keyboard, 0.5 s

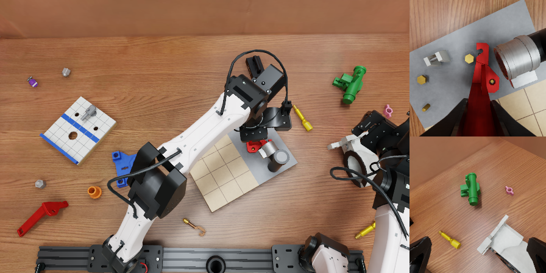R 417 627 263, 34 58 74, 83 19 -53, 94. L 138 750 299, 26 96 2, 7 1 -100, 22. Camera 888, 0 93 36, 100 0 0

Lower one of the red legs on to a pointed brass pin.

L> f4 x22
